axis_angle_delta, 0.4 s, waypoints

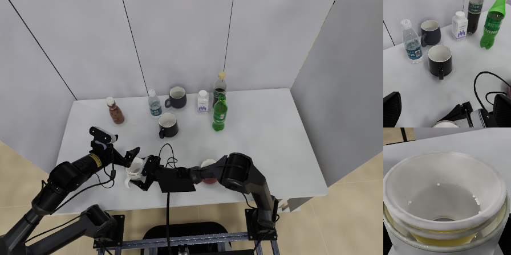R 188 184 76, 31 88 -35, 94 -34 -2, 90. L 195 180 290, 70 -45 -55, -54 -84 -1, 87. Camera -184 -35 975, 54 -1 -84, -4 -100 -1

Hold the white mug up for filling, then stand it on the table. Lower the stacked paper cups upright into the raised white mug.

right position: -0.2 1.0 -2.0; rotation: 0.65 -0.73 -0.23 2.3; gripper: 6.0
left position: 0.1 0.1 0.0; rotation: 0.15 0.95 -0.26 0.5; gripper: 8.8
